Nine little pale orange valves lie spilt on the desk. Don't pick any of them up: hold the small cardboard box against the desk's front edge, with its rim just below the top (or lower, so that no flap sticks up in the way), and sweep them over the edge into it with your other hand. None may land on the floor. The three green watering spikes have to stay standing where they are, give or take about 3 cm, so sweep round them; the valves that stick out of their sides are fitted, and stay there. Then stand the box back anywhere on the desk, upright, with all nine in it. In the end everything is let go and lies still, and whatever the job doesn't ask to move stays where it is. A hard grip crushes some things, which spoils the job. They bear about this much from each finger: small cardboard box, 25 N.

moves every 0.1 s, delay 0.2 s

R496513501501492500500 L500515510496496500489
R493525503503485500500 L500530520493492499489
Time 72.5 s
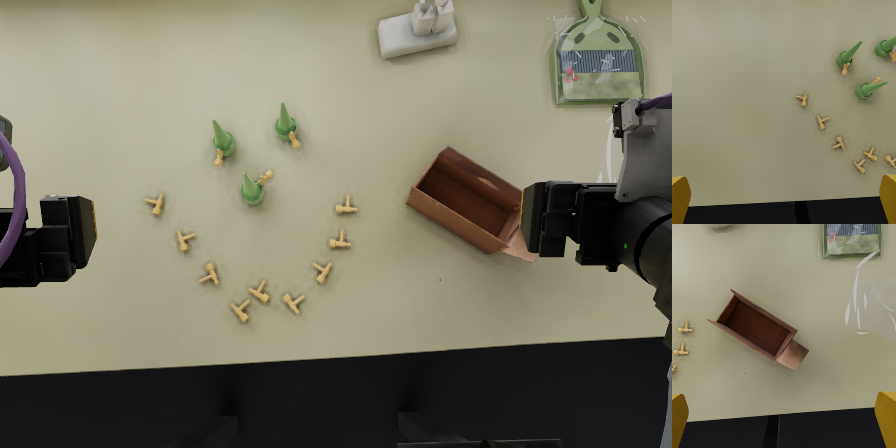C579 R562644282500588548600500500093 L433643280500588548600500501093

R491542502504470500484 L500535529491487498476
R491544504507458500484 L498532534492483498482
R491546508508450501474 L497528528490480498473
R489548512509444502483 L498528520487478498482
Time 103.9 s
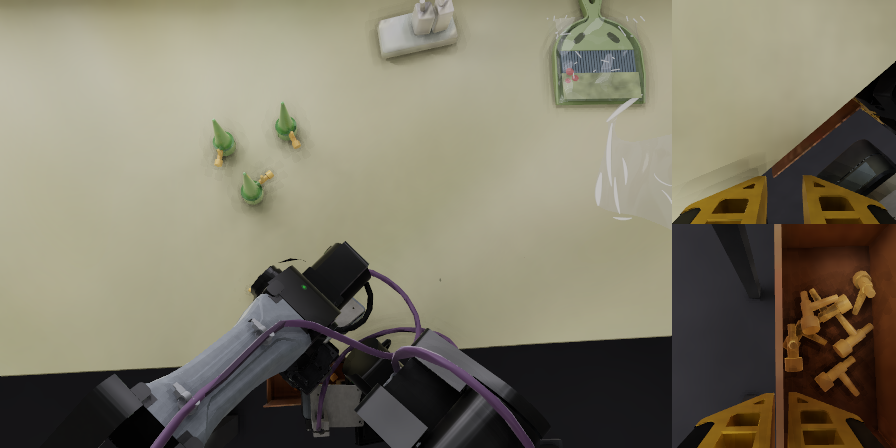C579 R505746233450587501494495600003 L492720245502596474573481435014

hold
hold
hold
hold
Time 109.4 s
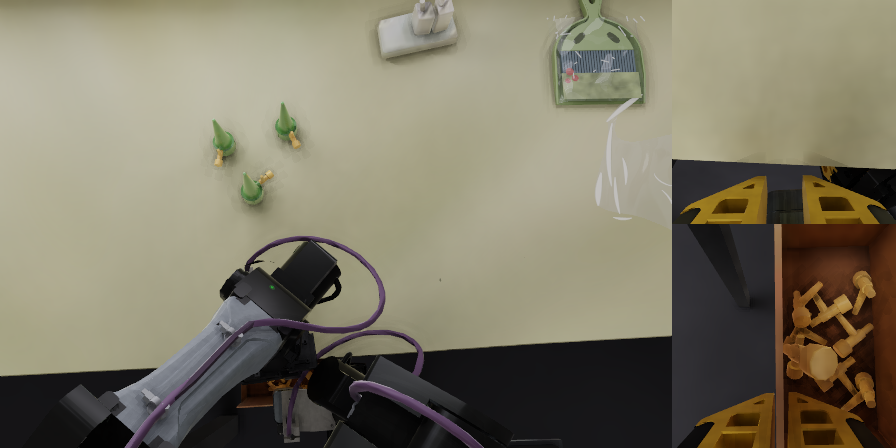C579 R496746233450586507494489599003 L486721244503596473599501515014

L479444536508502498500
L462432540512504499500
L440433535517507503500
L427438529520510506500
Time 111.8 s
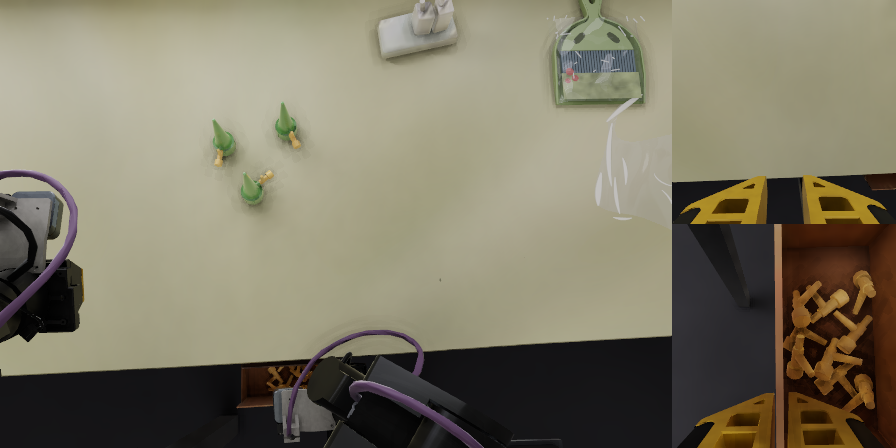C579 R496746233450586507494489599003 L429677268500596529600500502014

hold
hold
hold
hold
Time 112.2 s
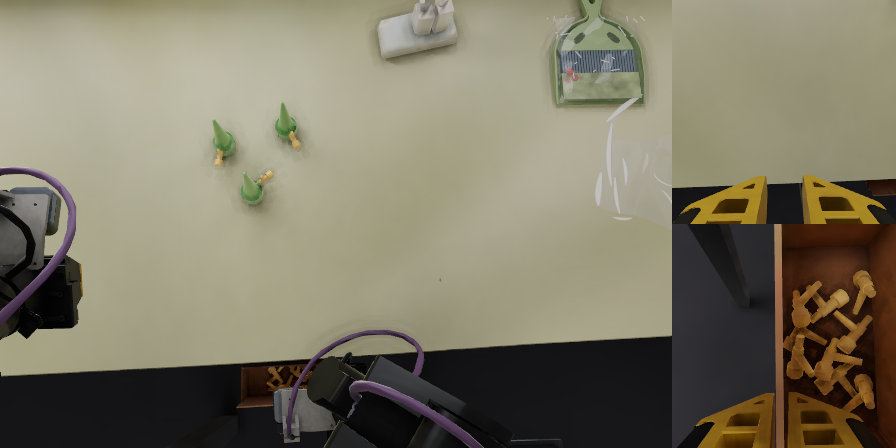C579 R496746233450586507494489599003 L429676269499595531600500501014

R503496488495500500500
R507493475491499500500
R508483473490499499500
R508477476491500498500
R501461489493502499500
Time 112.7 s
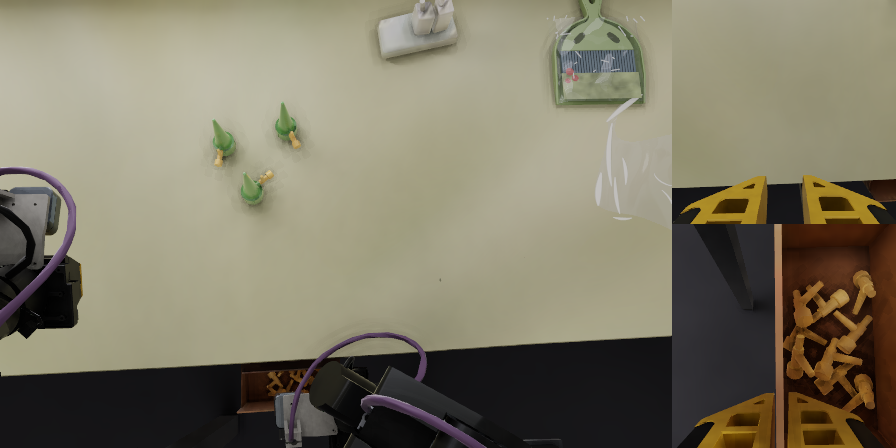C579 R497743229448585503493492599003 L429676269499595531600500501014

R500452495493503498500
R506451493492502494500
R511452490490501491500
R517456488490501489500
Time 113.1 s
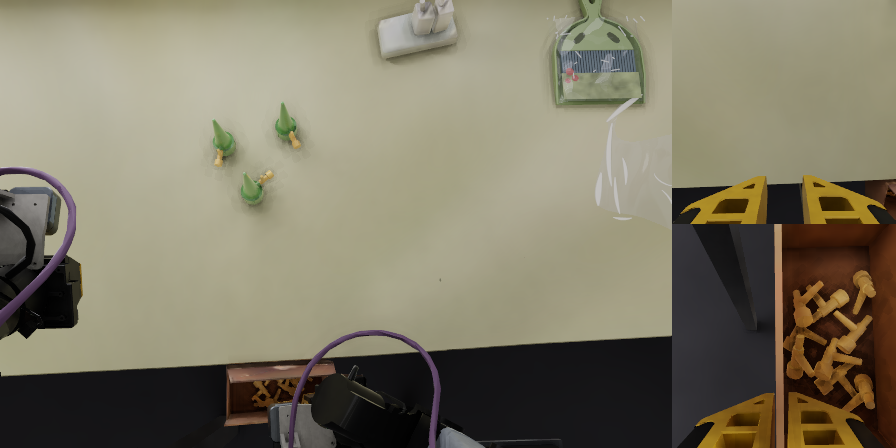C579 R492722229439579504494491599003 L429676269499595531600500501014

R519456488490502488500
R519465493490500488500
R518472500491499487500
R515482516493498489500
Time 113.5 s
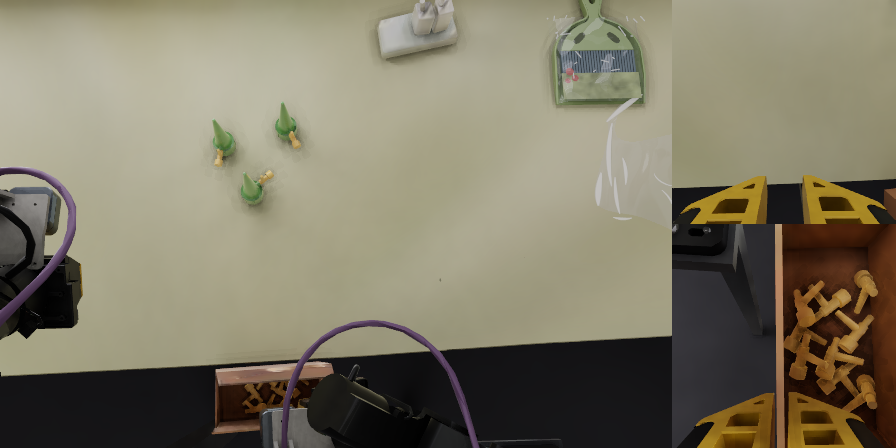C579 R494707229443582501494495600003 L429676269499595531600500501014

R511487527495497492500
R507492541497497495500
R503494548499495497500
R500494549501494498500
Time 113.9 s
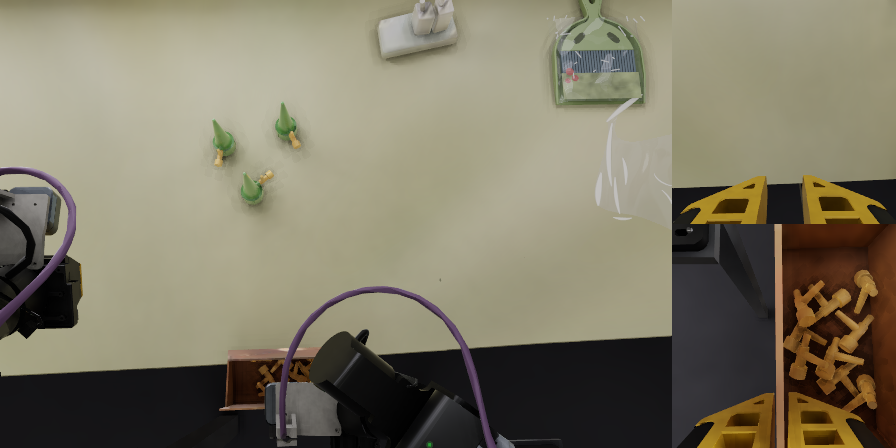C579 R498704239451587499499501600003 L429676269499595531600500501014

R500495548502493498500
R496499539503494501500
R492504534503495502500
R493513520501496502500
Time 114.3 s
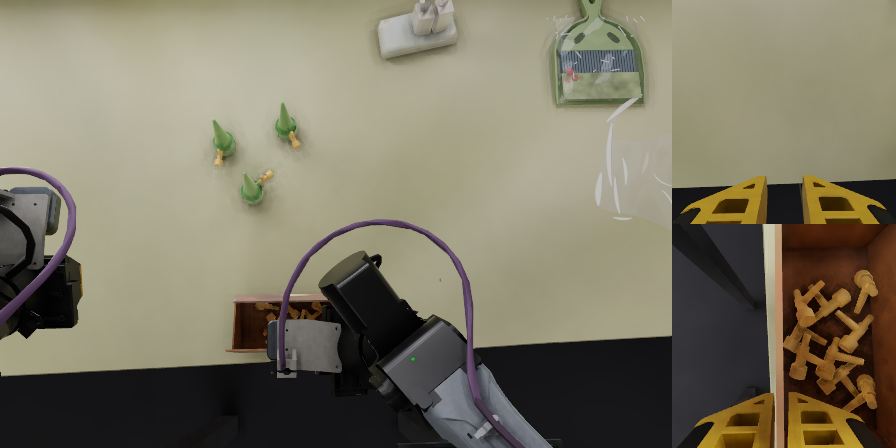C579 R498704253453588500498499600003 L429676269499595531600500501014

R494517514501497502500
R495513510501498503500
R497511506500498502500
R498509502
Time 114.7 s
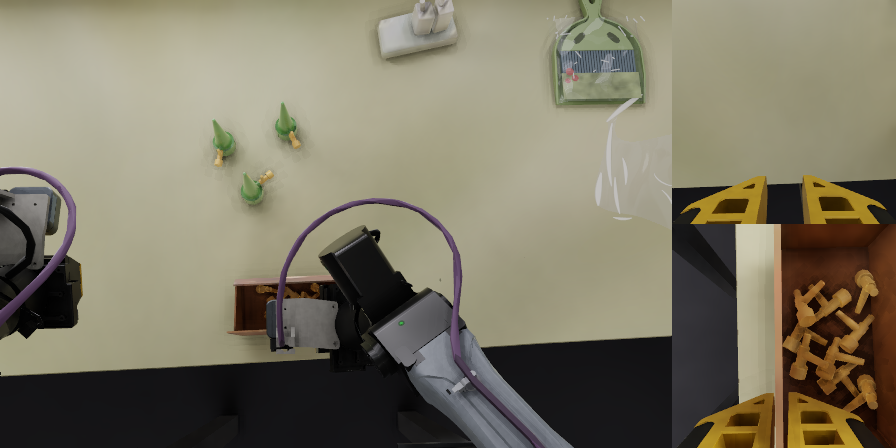C579 R497709257453588499495498600003 L429676269499595531600500501014

R498507502
R499506501
R499506500
R499506500
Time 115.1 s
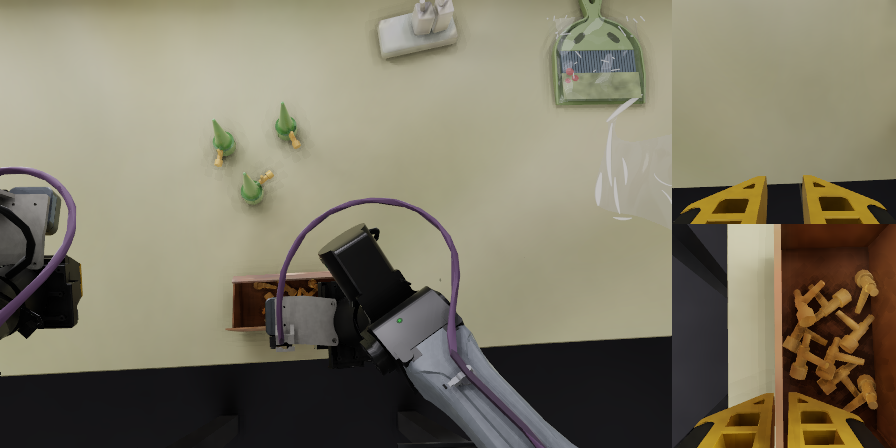C579 R497709257453588500495497600003 L429676269499595531600500501014

R499506500
R500505500
hold
hold
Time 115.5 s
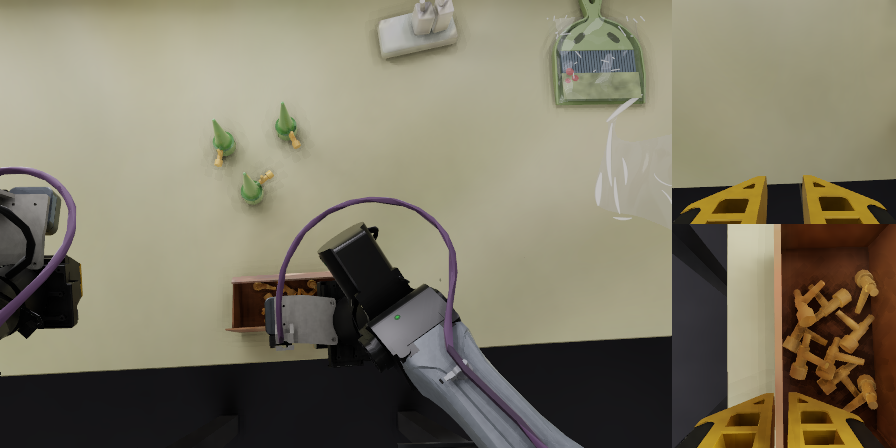C579 R497711257453588498494499600003 L429676269499595531600500501014

hold
hold
hold
hold
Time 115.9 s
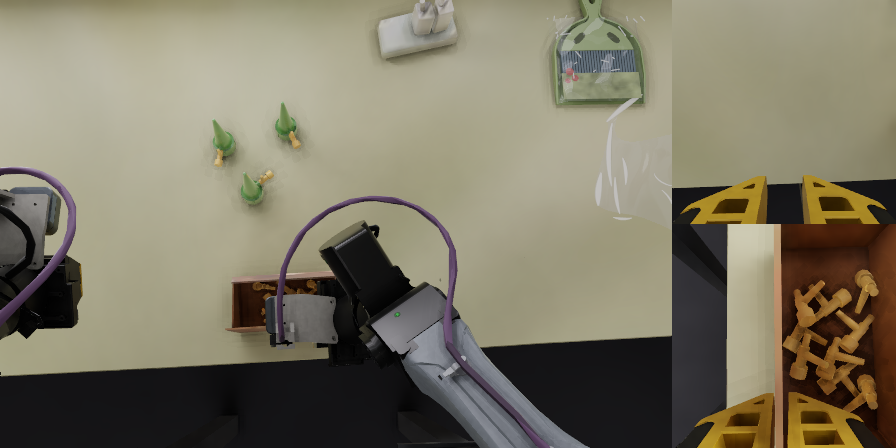C579 R497711257452588497494499600003 L429676269499595531600500501014

R500500500500500500523
R500500500500500500523
R500481501500500501515
R500462501501500502500
R506443502502500501506
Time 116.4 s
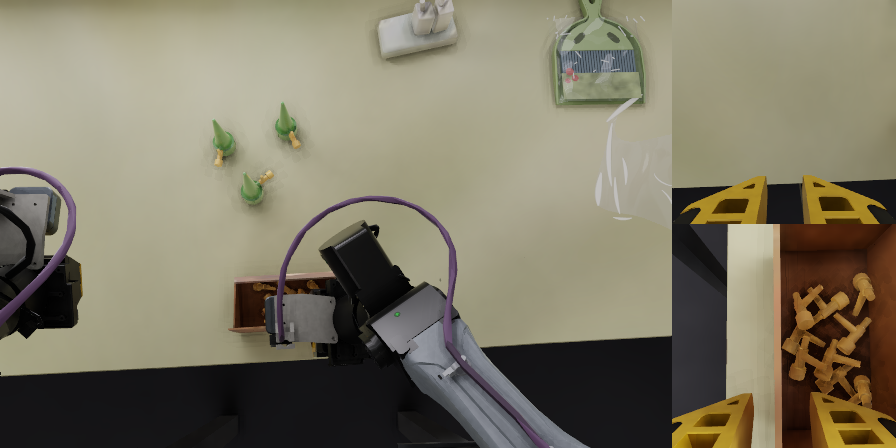C579 R497710258452588497494500600027 L429676269499595531600500501014

R513430501503500501505
R521444495500500499505
R526465487495499496500
R520486483492499495500
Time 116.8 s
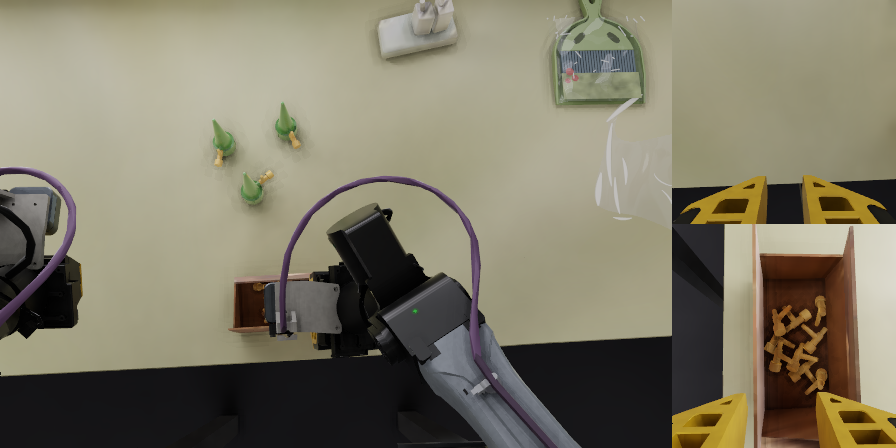C579 R499692262449586504496493600033 L429676269499595531600500501014

R512492485494498496500
R505491489497498498500
R503490494
R502489496
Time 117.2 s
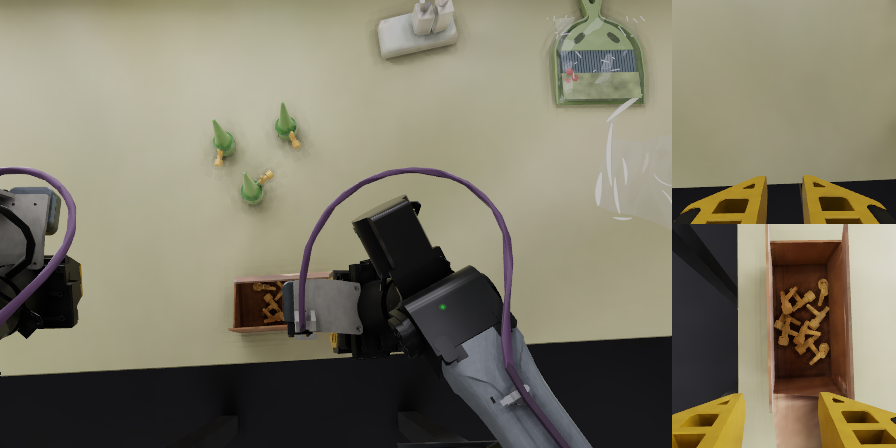C579 R503692259452588498495499600034 L429676269499595531600500501014

R501489497
R501490498
R501493498
R501496498
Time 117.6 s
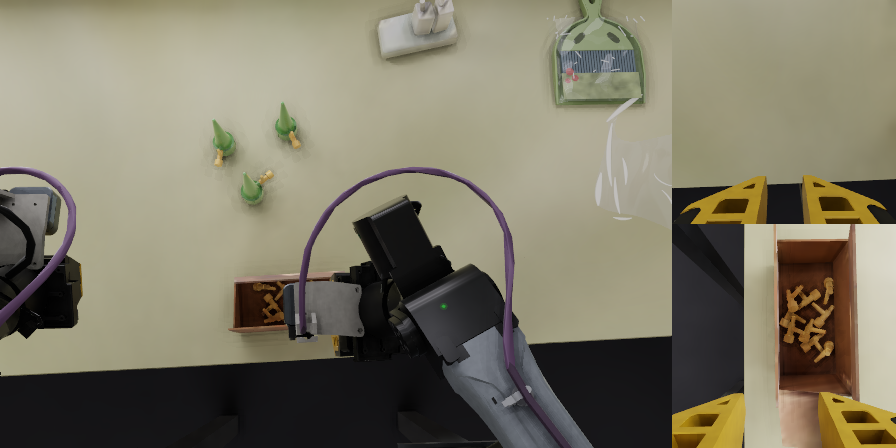C579 R503690258452588498494499600034 L429676269499595531600500501014

hold
hold
hold
hold
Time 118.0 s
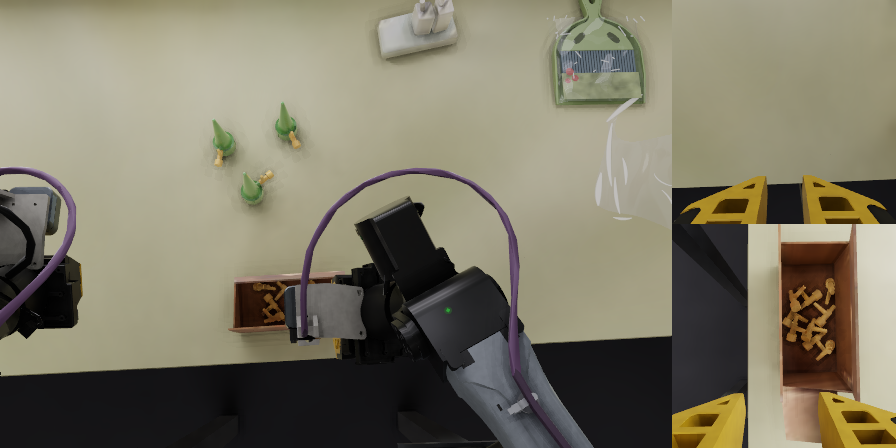C579 R503690258452588497494500600034 L429676269499595531600500501014

hold
hold
hold
hold
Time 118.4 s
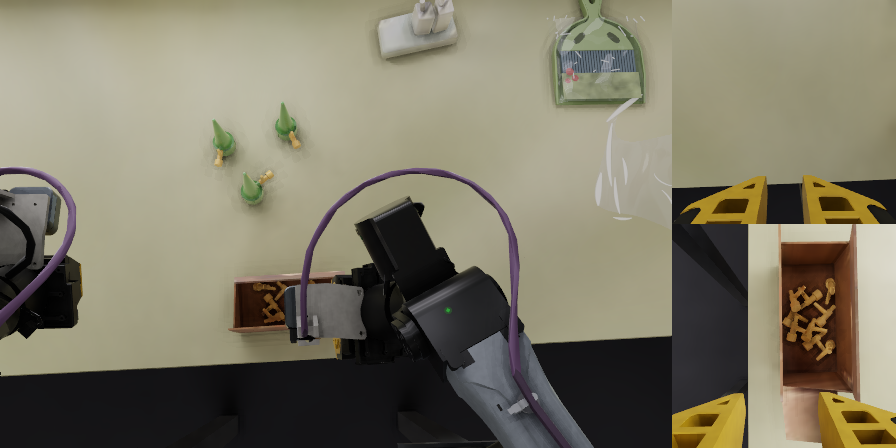C579 R503690258452588497494500600034 L429676269499595531600500501014

hold
hold
hold
hold
